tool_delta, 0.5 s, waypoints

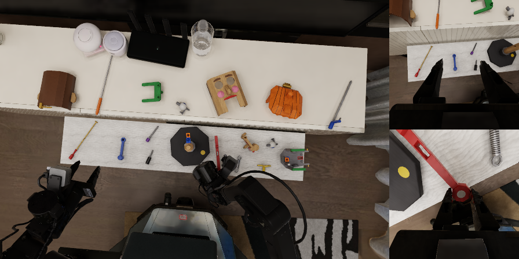R 91 944 -123, 13 96 23, 82 2 -58, 27. L -316 711 -74, 17 67 72, 98 -7 -17, 61. Camera 870, -1 100 5, 100 1 0

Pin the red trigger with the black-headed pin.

R500500500500500500473 L481528551497490505489
